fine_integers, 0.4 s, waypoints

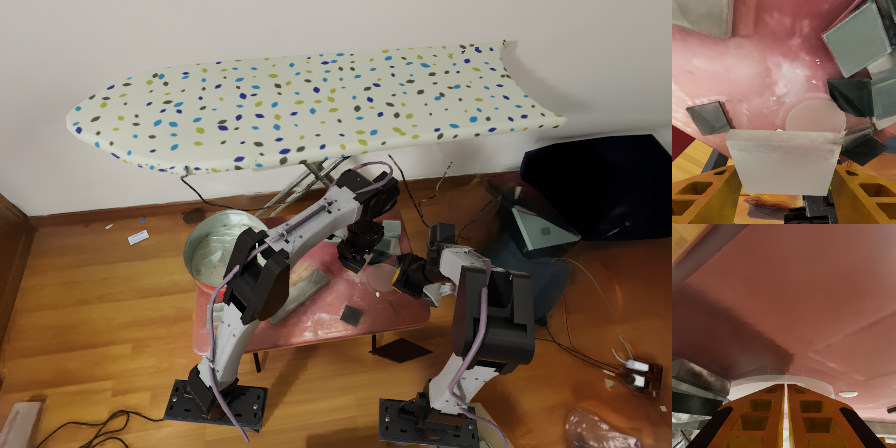R 321 -167 17, 18 45 -87, -94 34 -2, 0. L 326 -65 124, -3 -12 -99, 88 -48 3, 51. Camera -98 -18 868, 57 3 -82, 8 -100 2
32113,-16708,1701,-15450,22044,3822,0,32563,-6500,12371,26294,15486,-1297,5146

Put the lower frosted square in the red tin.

32728,-16995,4189,-15294,21525,2874,0,32600,1537,14798,27625,14128,1050,4752
